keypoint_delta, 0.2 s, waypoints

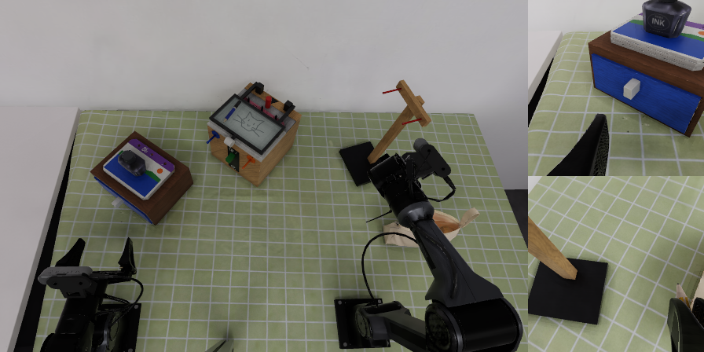R 393 655 313, 56 76 32, 46 4 -89, 8. L -300 703 165, -1 21 98, 100 -6 2, 100. Camera 851, 7 90 44, 100 -7 0

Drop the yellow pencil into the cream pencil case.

R548505479509508467497507474 L500500500
